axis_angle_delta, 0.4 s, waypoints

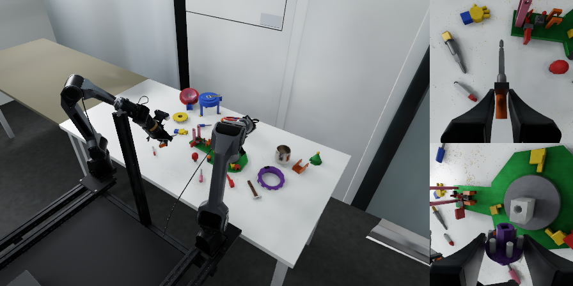R 385 -82 95, 7 51 -86, -4 -86 -51, 48. L 244 165 113, 45 0 -89, 6 -100 3, 17. Camera -458 -636 948, 63 45 -63, 59 -81 1

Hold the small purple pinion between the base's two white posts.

right position: -0.4 -0.2 -0.6; rotation: 0.37 -0.55 0.75 0.1; gripper: 3.5
left position: 0.0 0.0 0.0; rotation: -0.19 0.97 0.13 0.5; gripper: 0.2
